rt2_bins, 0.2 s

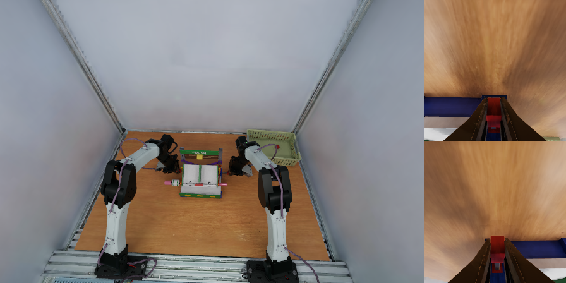R 432 -147 36, -1 37 -93, -100 1 2, 13. L 433 140 34, -1 -36 -93, 100 -3 0, 13. Camera -51 -64 895, 63 2 -77, 3 -100 0

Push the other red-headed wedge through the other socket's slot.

0 128 130 128 128 129 127 255 128 128 128 128 128 128 255
